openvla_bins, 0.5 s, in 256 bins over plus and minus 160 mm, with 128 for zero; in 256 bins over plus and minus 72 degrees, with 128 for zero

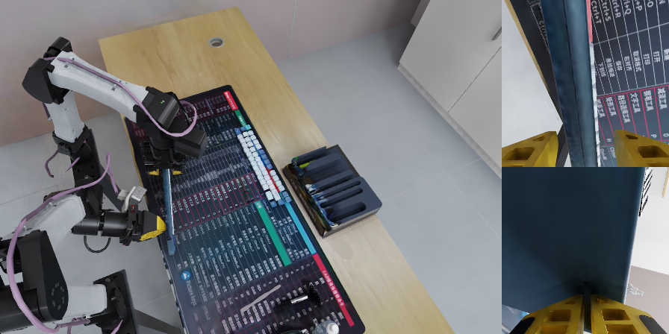R -223 150 801, 87 16 46, 47 -52 -71, 4. L -230 9 875, -18 51 84, 97 -2 22, 36. Camera 884, 1 -51 -86

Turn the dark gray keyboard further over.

128 127 128 129 128 128 0 128 128 128 128 128 127 0
